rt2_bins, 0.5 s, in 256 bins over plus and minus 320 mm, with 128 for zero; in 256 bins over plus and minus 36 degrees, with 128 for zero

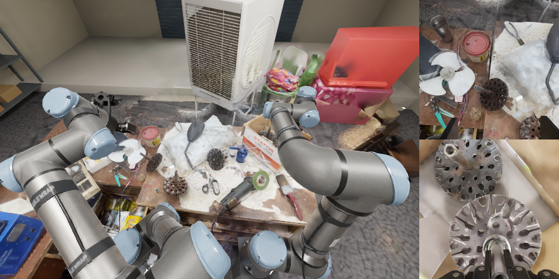R 555 -477 179, 0 0 -100, 0 -100 0, 16. L 375 312 419, 48 -1 -88, -2 -100 1, 87. Camera -126 -59 955, 65 2 -76, 1 -100 -1

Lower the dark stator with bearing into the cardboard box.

0 125 129 117 128 128 128 254 128 128 128 128 128 128 1
